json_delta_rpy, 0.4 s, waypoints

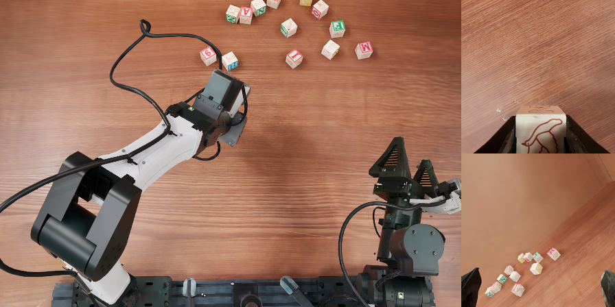R 238 -301 209, 96 -29 1, -22 -75 -63, 91. L 369 30 73, 42 -23 -88, -46 -89 1, 29. Camera 29 16 876, 31 1 -95, 0 -100 -1

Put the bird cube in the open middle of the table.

{"left": {"position": {"x": -20.7, "y": -8.0, "z": -25.1}, "rotation": {"roll": 0.0, "pitch": 0.0, "yaw": -0.4}, "grip": 0.20}}
